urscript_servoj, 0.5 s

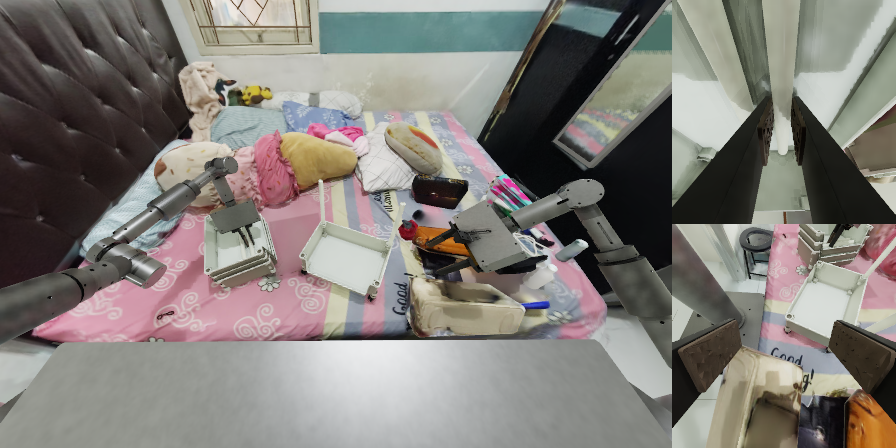R joints 99 -70 -78 -108 90 96 -62, 387 -270 293, -4 71 -70, 100 5 0, 77. L joints 36 92 -83 -40 -47 102 -43, 588 332 87, -36 -23 -91, 39 -92 8, 14. Torso joints 21. Base. Head 0 49. Camera 82 -2 774, 66 -1 -75, -1 -100 0
servoj([1.7251, -1.2279, -1.3546, -1.8860, 1.5684, 1.6826, -1.0782]) # right
rq_move(4) # right
servoj([0.6261, 1.6122, -1.4494, -0.7029, -0.8240, 1.7782, -0.7437]) # left
rq_move(208) # left
set_torso([0.021])
set_base([0.000, 0.000, 0.0000])
set_head([0.0004, 0.8500])

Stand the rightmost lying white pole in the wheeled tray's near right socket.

rq_move(0) # right
servoj([0.6150, 1.5585, -1.4938, -0.9709, -0.8778, 1.9994, -0.8889]) # left
rq_move(229) # left
